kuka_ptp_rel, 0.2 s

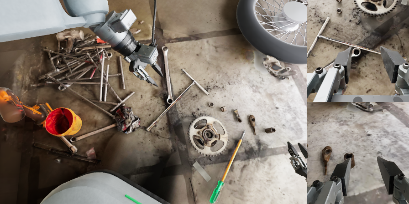R joints -73 55 28 59 27 14 -33, 457 -421 94, 83 30 -47, 34 -94 0, 40. L joints 25 -32 33 -87 -21 5 57, 409 155 223, 0 -66 -75, -100 0 0, 40. Camera 192 64 704, 27 14 -95, 45 -89 0

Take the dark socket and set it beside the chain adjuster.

R: PTP_REL {A1 -1.41, A2 -1.23, A3 1.21, A4 1.29, A5 1.06, A6 -0.54, A7 -0.79}
R: GRIP(40.7)
L: GRIP(40.6)
